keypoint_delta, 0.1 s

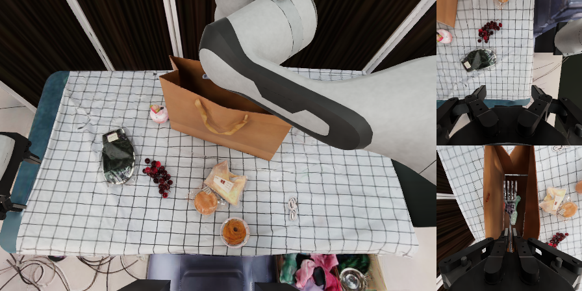R 50 520 388, 2 100 7, -29 8 -95, 6. L -371 487 106, -1 100 -1, -4 -1 -100, 85. Camera 840, 2 93 37, 100 -3 0

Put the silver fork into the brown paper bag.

R498502506499500490502499502 L500500500500500500500500500
